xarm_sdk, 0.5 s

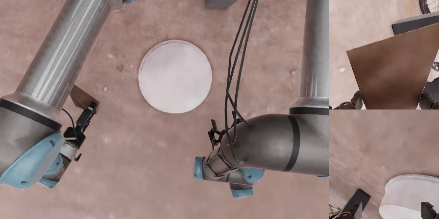R -480 -251 142, 78 13 -62, -47 78 -42, 88. L -438 253 199, 71 -41 -58, 50 -29 82, 85. Camera -247 -4 1282, -18 -1 -98, 1 -100 1
right.set_servo_cartesian([-480.4, -251.2, 141.7, -145.8, 41.9, -124.8])
right.set_gripper_position(850)
left.set_servo_cartesian([-438.2, 253.3, 198.5, 125.4, -0.2, 59.8])
left.set_gripper_position(830)

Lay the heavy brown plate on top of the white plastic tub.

right.set_servo_cartesian([-480.4, -251.1, 141.7, -146.0, 41.8, -124.9])
left.set_servo_cartesian([-409.6, 46.8, 196.7, 124.9, -0.4, 64.2])
left.set_gripper_position(439)
